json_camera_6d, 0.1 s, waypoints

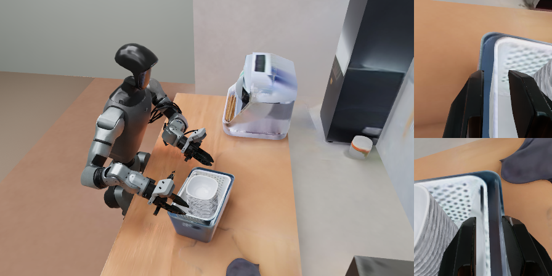R -70 217 956, 87 48 10, -34 73 -60, 19. L 11 86 1114, 82 58 -4, -33 40 -85, 19. Camera 900, 0 -79 -61
{"right": {"position": [-0.070, 0.217, 0.956], "rotation": [0.363, -0.485, -0.796, -0.336, 0.729, -0.597], "gripper": 0.019}, "left": {"position": [0.011, 0.086, 1.114], "rotation": [0.475, -0.711, -0.519, -0.330, 0.402, -0.854], "gripper": 0.019}}

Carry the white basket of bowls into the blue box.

{"right": {"position": [-0.100, 0.201, 0.944], "rotation": [0.262, -0.544, -0.797, -0.302, 0.738, -0.604], "gripper": 0.037}, "left": {"position": [-0.014, 0.062, 1.120], "rotation": [0.430, -0.732, -0.529, -0.365, 0.395, -0.843], "gripper": 0.037}}
